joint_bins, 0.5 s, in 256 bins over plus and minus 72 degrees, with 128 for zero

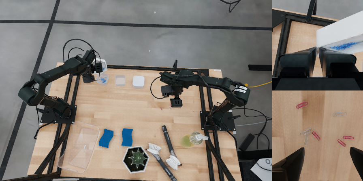R joints -26 93 65 -62 0 -30, 123 -209 107, -1 0 -100, 100 7 -1, 60. L joints 57 80 51 -40 -16 139, 281 329 111, 46 4 -89, 17 -98 5, 4. Camera -253 18 1052, 39 0 -92, 5 -100 2

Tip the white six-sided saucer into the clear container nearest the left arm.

128 128 128 128 128 128 190 89 116 92 164 70 111 0
